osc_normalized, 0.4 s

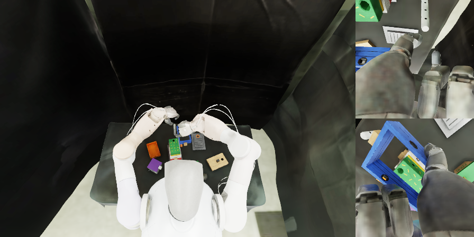R 526 -28 228, 50 7 -86, 12 -99 -1, 80, tips -59 -52 201, -57 -149 200, -22 -78 97, -3 -80 91, 16 -85 80. L 630 47 209, 13 -8 -99, 80 -58 15, 31, tips -45 76 196, -43 116 196, -25 78 97, -3 80 93, 15 86 83. Camera -113 10 1352, 56 0 -83, 0 -100 -1

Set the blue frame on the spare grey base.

[0.306, -0.403, -0.609, 0.034, -0.014, -0.086, 0.22, 0.000, 0.000, 0.000, 0.000, 0.000, 0.000, 0.000, 0.000, 0.000, 0.000, 0.000, 0.000, 0.000, 0.000, 0.000, 0.000, 0.000, 0.000, 0.000, 0.000, 0.000, 0.32, 0.000, 0.000, 0.000, 0.000, 0.000, 0.000, 0.000, 0.000, 0.000, 0.000, 0.000, 0.000, 0.000, 0.000, 0.000]
